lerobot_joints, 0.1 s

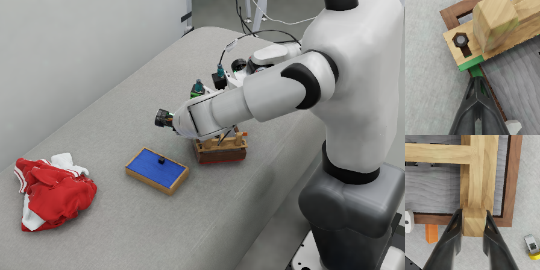R joints -34 -29 57 -11 29 -13 67, 255 -58 60, 37 21 -90, 70 -71 12, 14. L joints -66 19 -103 38 -54 -17 1, 311 22 36, 27 -65 -71, -95 -28 -11, 0. Camera -232 934 895, 38 -67 -64, -87 -50 1
{"right_j1.pos": -33.7, "right_j2.pos": -28.7, "right_j3.pos": 56.5, "right_j4.pos": -11.1, "right_j5.pos": 28.8, "right_j6.pos": -13.3, "right_j7.pos": 67.5, "right_grip.pos": 34, "left_j1.pos": -65.6, "left_j2.pos": 19.3, "left_j3.pos": -102.7, "left_j4.pos": 37.5, "left_j5.pos": -54.4, "left_j6.pos": -16.7, "left_j7.pos": 1.2, "left_grip.pos": 0}

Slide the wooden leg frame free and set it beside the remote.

{"right_j1.pos": -34.2, "right_j2.pos": -29.4, "right_j3.pos": 55.9, "right_j4.pos": -12.1, "right_j5.pos": 29.5, "right_j6.pos": -13.0, "right_j7.pos": 68.1, "right_grip.pos": 0, "left_j1.pos": -65.5, "left_j2.pos": 19.4, "left_j3.pos": -102.9, "left_j4.pos": 37.4, "left_j5.pos": -54.4, "left_j6.pos": -16.5, "left_j7.pos": 1.7, "left_grip.pos": 0}
